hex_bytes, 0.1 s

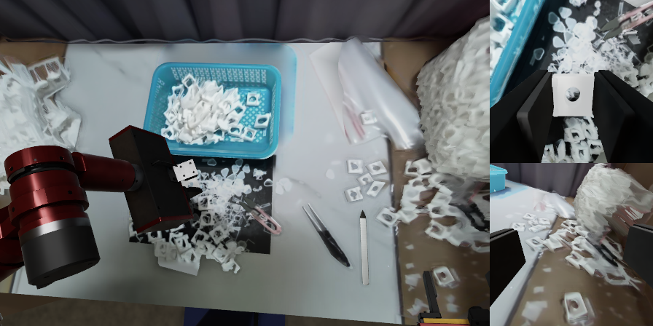R 300 527 -65, 4 35 94, 96 -28 6, 78. L -143 539 98, 30 95 10, 39 -2 -92, 26. Camera 647, -7 97 24, 100 7 0

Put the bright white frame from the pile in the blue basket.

8008008008008008000148487D981080D81C7AEFFF
